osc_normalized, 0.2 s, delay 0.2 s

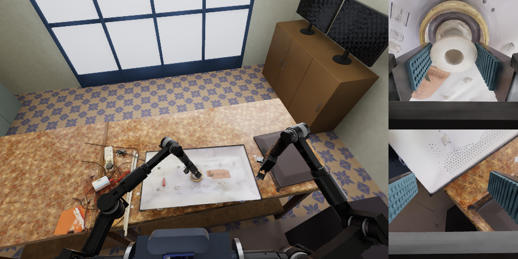R 429 -400 220, 5 7 -100, 87 -50 1, 79. L 514 -53 61, 10 -27 -96, 81 58 -8, 50. Camera -41 -50 1195, 63 0 -78, -3 -100 -2

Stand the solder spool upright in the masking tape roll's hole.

[0.000, 0.000, 0.000, 0.000, 0.000, 0.000, -0.90, 0.000, 0.000, 0.000, 0.000, 0.000, 0.000, -0.56]
